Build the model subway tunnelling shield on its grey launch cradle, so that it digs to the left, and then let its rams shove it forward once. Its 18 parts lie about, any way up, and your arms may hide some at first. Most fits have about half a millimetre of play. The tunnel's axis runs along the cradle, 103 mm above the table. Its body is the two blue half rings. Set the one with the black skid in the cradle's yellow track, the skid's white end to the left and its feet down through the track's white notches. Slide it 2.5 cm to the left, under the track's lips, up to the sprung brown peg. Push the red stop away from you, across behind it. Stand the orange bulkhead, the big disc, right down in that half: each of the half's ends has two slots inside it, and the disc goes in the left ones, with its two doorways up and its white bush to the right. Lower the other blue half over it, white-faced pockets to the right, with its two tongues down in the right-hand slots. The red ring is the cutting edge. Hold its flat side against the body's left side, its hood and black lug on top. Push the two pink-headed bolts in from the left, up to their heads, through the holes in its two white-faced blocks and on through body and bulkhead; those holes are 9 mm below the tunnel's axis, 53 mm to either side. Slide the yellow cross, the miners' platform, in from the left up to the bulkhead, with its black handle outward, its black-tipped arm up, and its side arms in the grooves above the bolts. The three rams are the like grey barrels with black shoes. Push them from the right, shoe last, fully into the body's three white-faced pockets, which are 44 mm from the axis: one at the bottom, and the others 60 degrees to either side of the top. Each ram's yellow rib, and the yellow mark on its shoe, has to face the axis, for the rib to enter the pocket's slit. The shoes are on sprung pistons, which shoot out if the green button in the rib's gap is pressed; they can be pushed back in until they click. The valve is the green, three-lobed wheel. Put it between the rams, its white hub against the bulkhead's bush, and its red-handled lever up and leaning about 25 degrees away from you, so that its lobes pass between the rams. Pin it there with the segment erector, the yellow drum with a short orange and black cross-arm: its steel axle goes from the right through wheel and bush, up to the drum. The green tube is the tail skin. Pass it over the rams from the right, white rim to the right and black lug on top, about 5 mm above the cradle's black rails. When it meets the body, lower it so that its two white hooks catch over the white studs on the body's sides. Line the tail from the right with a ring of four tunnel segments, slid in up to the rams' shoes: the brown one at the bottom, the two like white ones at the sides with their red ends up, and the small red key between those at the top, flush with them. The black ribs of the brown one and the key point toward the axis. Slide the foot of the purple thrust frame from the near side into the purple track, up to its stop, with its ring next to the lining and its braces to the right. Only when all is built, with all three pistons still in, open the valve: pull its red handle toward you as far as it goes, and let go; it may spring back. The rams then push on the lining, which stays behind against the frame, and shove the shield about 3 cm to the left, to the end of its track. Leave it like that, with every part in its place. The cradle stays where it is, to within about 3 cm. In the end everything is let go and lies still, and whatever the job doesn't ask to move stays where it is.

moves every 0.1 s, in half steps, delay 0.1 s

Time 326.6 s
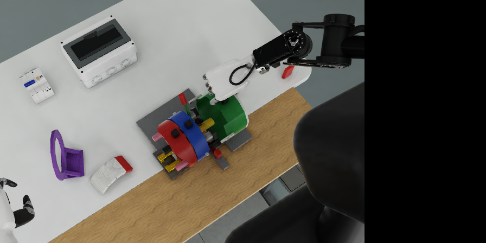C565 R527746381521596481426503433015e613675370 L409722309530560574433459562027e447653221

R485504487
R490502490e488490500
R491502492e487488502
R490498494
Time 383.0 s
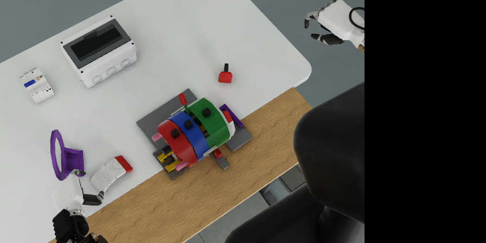C565 R584728419436577496430445545020e649660351 L434782331552563557430493571066e448695250

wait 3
L504512505
L509524509
L515532513
L519532515
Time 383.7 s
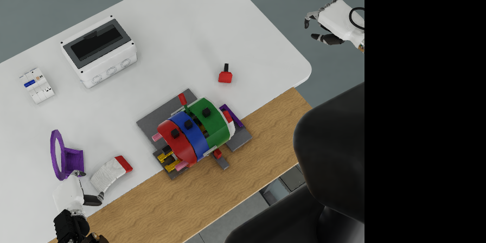C565 R584728419437577496430445545020e649661351 L434785331552564557429493571066e450697251

L516526512
L515520511
L509512508e512518500
L507504504e509514496
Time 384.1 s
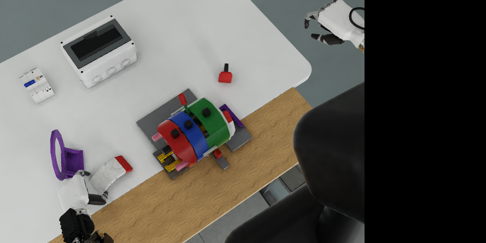C565 R584728419436577496430445545020e649661351 L436790334552563557430493571066e453702253

L505506496
L503504499
hold
hold
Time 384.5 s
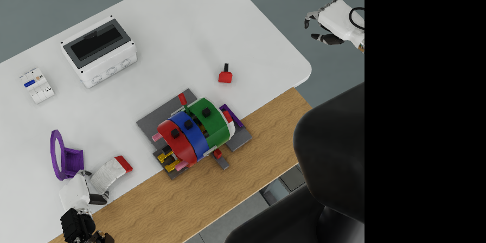C565 R584728419436577496430445545020e649661351 L436790333552563557430494571066e453703252

hold
L502500501502502501460
L502500501502500501460
L500500500500500500460
